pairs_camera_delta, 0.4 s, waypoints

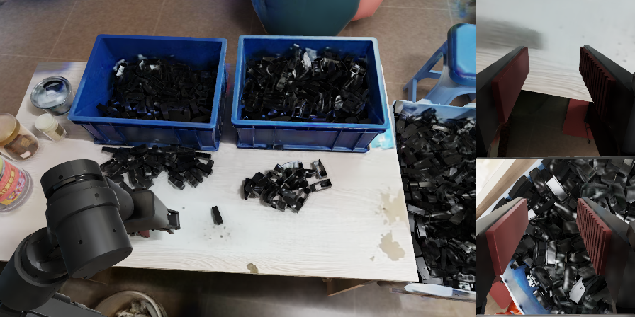R 519 86 675, -41 23 88, 73 -50 46, 41. L -163 146 684, 2 34 94, 99 -14 3, 44. Camera 754, -5 -43 -90

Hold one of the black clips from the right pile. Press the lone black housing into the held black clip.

R: position x=-115 y=-28 z=+16 rotation rx=+10.6 ry=-24.2 rz=-16.8 grip=+2 | L: position x=+62 y=-18 z=+7 rotation rx=+4.6 ry=-3.8 rz=-5.5 grip=+2
